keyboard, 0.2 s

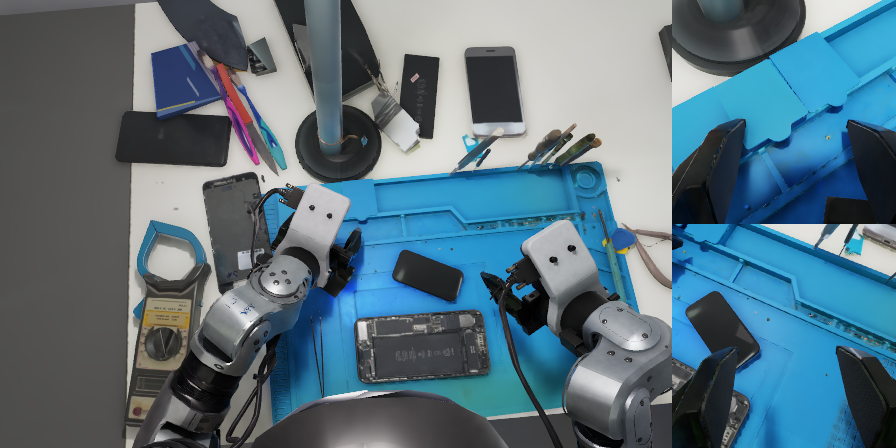R 192 616 140, -37 70 61, 86 1 51, 55. L -3 681 208, 35 66 67, 89 -1 -46, 56. Camera 711, 0 96 29, 100 0 0

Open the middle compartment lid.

L> f3 s2 x1
